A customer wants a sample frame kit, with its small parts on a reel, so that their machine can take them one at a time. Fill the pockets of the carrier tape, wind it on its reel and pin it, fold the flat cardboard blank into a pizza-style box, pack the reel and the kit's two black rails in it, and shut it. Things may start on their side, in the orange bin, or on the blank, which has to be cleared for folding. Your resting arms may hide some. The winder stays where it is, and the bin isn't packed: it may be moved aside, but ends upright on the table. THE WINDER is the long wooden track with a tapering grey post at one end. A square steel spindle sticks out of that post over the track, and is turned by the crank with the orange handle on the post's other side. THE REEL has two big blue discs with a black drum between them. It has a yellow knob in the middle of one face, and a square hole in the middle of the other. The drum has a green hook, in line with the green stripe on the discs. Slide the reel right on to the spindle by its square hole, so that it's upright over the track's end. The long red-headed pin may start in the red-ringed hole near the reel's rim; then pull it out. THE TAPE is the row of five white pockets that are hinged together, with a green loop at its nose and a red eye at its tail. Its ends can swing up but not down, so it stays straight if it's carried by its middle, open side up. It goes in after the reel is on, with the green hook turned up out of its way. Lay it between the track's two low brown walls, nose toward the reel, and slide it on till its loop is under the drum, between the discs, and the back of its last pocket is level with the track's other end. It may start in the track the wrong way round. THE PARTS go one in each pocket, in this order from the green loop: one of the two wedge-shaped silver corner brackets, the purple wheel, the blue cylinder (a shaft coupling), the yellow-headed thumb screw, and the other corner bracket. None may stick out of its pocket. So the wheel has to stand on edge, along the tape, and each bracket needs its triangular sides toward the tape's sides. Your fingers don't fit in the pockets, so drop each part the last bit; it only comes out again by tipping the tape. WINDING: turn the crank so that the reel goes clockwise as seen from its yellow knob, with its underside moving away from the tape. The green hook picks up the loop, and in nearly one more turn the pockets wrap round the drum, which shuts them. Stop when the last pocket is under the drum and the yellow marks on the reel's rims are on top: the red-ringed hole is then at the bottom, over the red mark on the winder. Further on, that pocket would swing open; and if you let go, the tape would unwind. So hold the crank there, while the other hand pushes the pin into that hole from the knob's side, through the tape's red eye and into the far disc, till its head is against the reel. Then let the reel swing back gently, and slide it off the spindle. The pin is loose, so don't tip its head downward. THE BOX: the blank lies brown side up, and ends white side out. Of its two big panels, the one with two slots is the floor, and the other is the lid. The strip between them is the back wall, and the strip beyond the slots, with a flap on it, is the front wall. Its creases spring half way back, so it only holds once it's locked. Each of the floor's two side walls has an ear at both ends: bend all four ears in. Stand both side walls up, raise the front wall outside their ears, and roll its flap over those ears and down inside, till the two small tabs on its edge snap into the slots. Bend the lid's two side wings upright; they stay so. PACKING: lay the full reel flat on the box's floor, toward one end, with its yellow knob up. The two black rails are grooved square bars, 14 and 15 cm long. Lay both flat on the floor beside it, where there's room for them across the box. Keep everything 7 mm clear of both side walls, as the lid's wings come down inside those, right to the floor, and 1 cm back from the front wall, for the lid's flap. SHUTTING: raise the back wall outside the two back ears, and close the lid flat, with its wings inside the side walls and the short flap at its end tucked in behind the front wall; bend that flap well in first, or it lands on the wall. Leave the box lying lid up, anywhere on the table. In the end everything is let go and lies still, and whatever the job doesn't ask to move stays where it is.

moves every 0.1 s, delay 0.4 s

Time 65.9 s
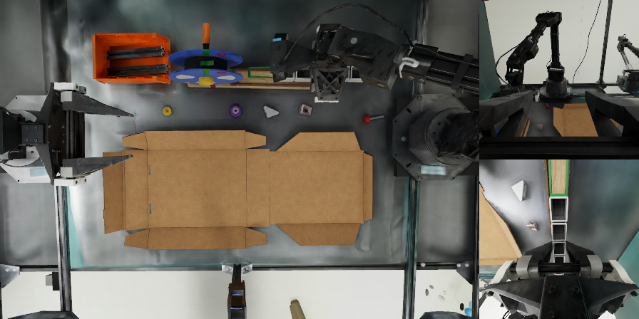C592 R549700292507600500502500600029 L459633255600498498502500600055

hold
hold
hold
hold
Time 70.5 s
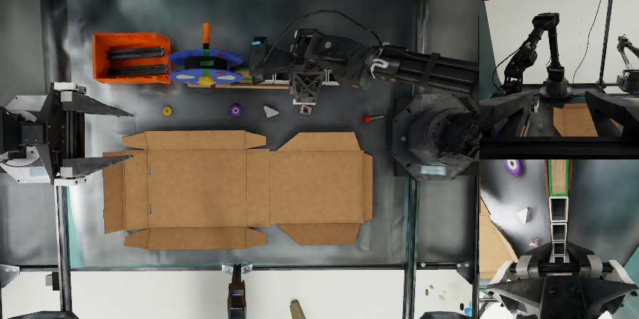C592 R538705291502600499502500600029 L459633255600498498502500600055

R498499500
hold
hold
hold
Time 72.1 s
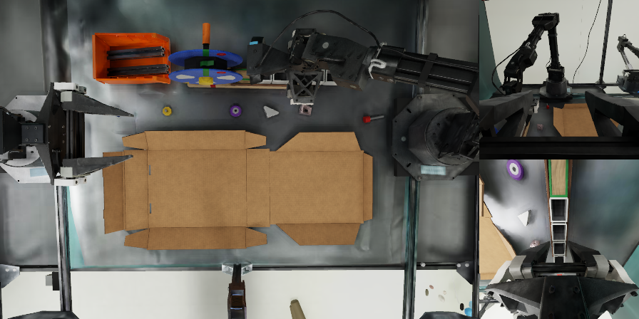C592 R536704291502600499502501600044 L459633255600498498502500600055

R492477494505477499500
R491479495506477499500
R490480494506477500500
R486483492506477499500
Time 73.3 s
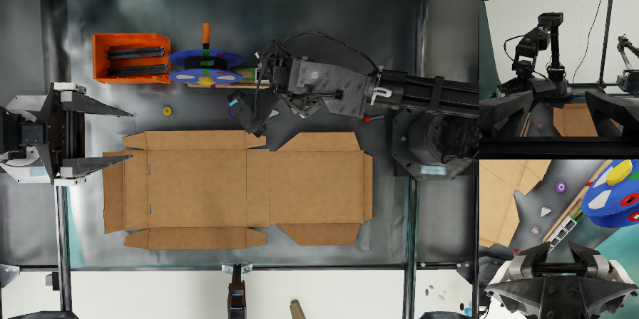C592 R525684285502599517436488576044 L459633255600498498502500600055

R472515482506478494500
R476518484506478494500
R480521487506478494500
R485522490505480494500
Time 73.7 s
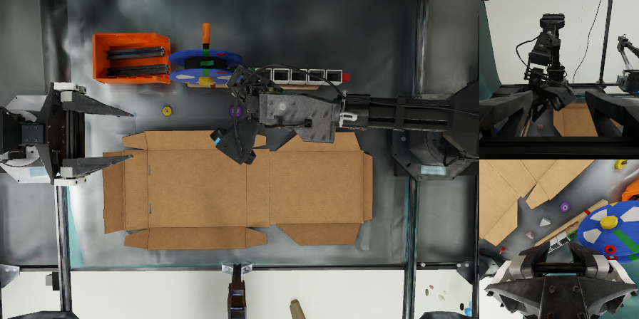C592 R512688277502597524415489551044 L459633255600498498502500600055

R488521493505483495500
R491518495504486496500
R494511497503491497500
R495508497502492498500
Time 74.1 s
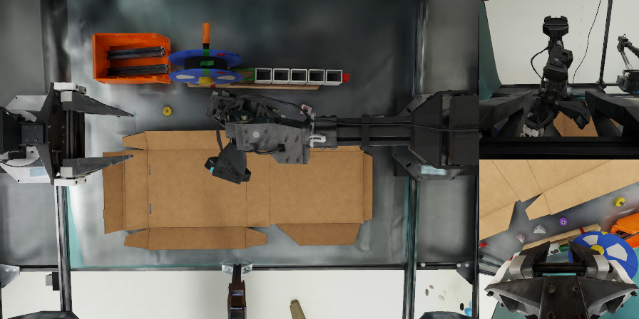C592 R505694272502595530405493529044 L459633255600498498502500600055

R496508498502493498500
R497509498502493498500
R497508497502493498500
R497508497502493498500
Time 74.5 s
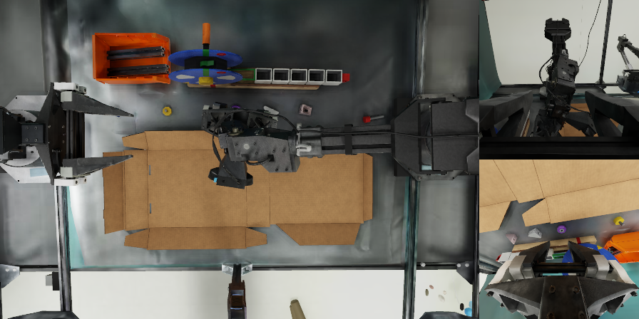C592 R503700271502594534401497514044 L459633255600498498502500600055

R497507497502493498500
R497507497502494498500
R498504498501496499500
R498501498
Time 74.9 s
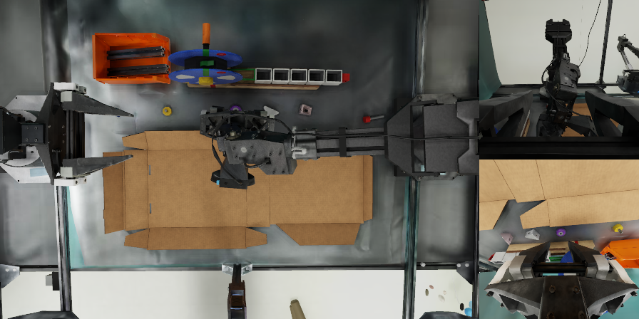C592 R501703270502593536400500506044 L459633255600498498502500600055

hold
hold
hold
R499502499
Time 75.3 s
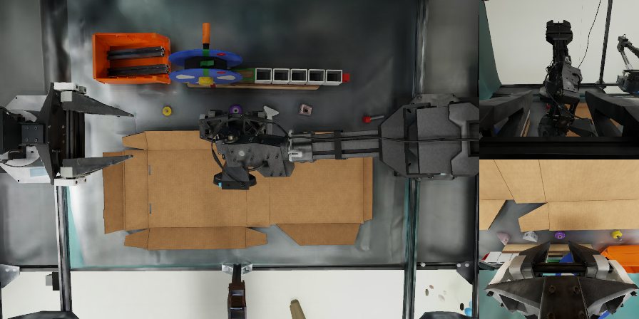C592 R501705270502593537400501501044 L459633255600498498502500600055

R499505499
R498503498
hold
hold
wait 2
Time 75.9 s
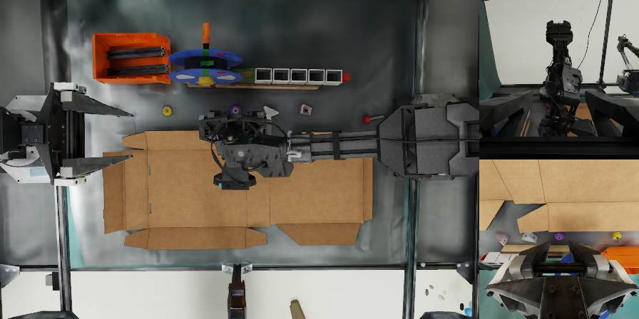C592 R500706270502593537400501500044 L459633255600498498502500600055

R500504502
R500509504
R501513505
R503514507
R504513507
R505510507
R505509508
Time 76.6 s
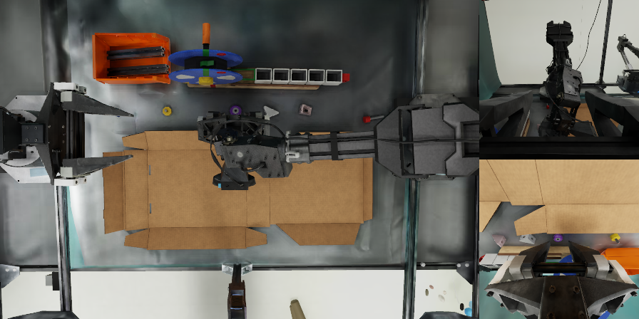C592 R499708270500593537400500499044 L459633255600498498502500600055

R505510508
R505511509
R505511509
R505509508
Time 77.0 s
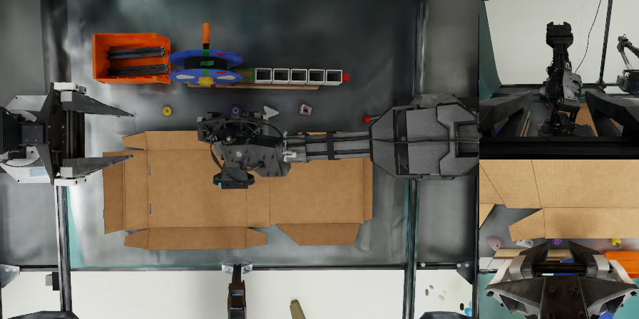C592 R499710270499593537400500498044 L459633255600498498502500600055

R505505507
R506504506
R506503506
R506503506
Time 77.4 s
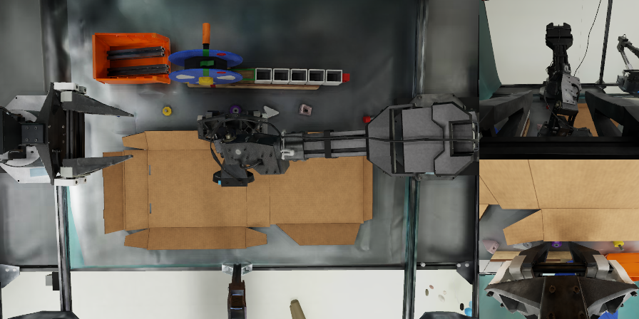C592 R499713271499593537400500498044 L459633255600498498502500600055

R505503505
R504502505
R503501502
hold
hold
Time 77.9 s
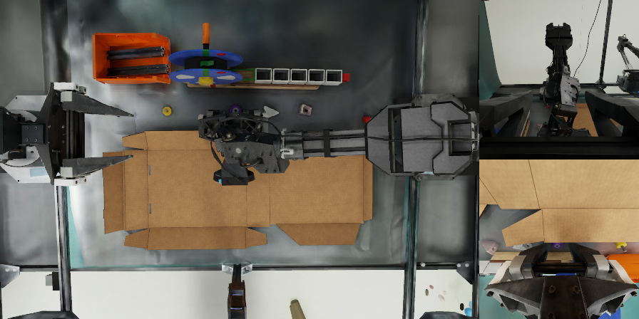C592 R499713272500593537400501499044 L459633255600498498502500600055

hold
hold
R499499500501499500460
R499499500501499500460
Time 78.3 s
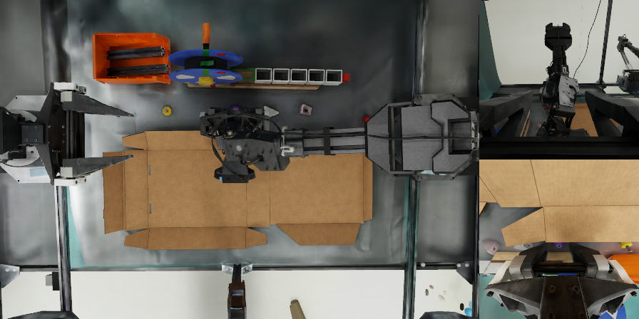C592 R500714272501593537400502500044 L459633255600498498502500600055

R500499499500500500469
R499500499500500501474
R499500499500500501474
R500500499500500500474
hold
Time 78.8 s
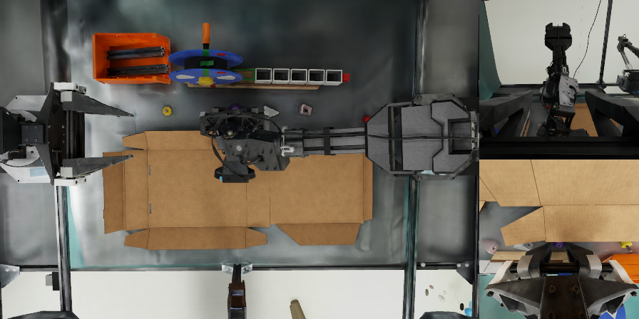C592 R500714273501593538400501499027 L459633255600498498502500600055

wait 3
R500488500
R500476500
R500462500495500501490
R498452501491499502490
R498448504484501503490
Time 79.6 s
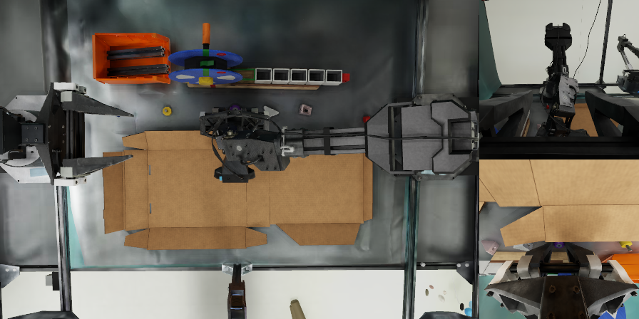C592 R501714273502592538400502500027 L459633255600498498502500600055

R500448507480502503490
R502448508477503503490
R502448507477502504490
R505451507477502503490
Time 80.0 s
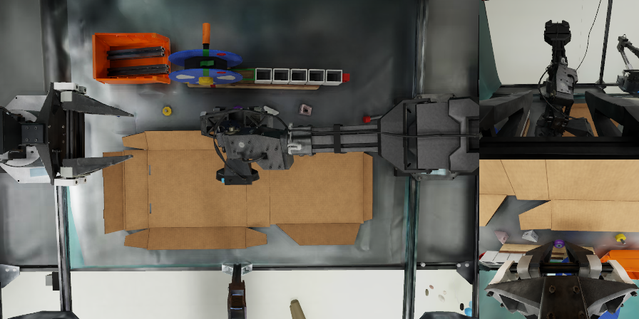C592 R502703272503596529400504498027 L459633255600498498502500600055

R507454508477501503490
R510458511476502503490
R513462514476502503490
R517466517476502503490
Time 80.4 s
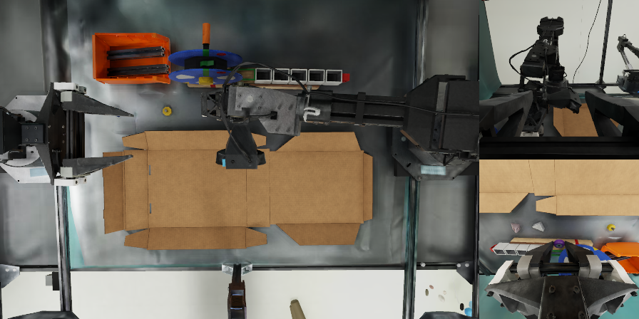C592 R504689274503600502400503499027 L459633255600498498502500600055

R519468518477501503490
R520473518477501503490
R521477519477501503490
R520484518476501502490
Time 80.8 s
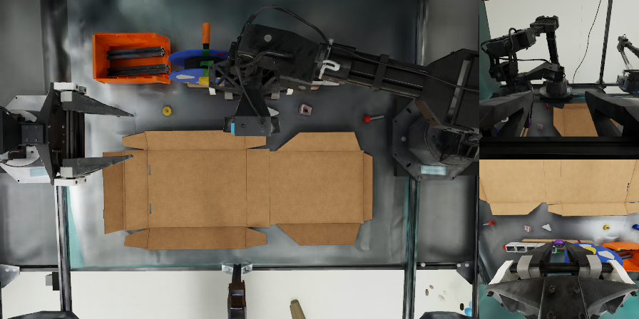C592 R510679278503596473400503500027 L459633255600498498502500600055

R520493518476501502490
R517511515476501501490
R516525513476501500490
R510521507483500499490
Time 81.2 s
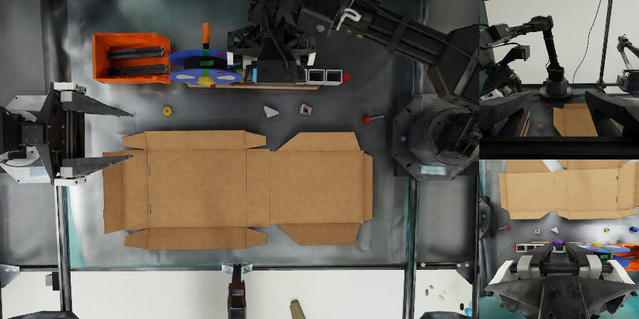C592 R517673284502587451400502500027 L459633255600498498502500600055

R506524504486500500490
R504526501488500501490
R504529501488500500490
R504525503490501500490
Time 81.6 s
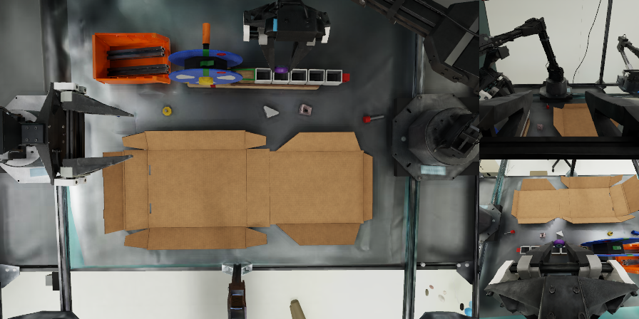C592 R524677291500570429400501501027 L459633255600498498502500600055

R504520503491501500490
R502516502494501500490
R501513501496501500490
R501511500
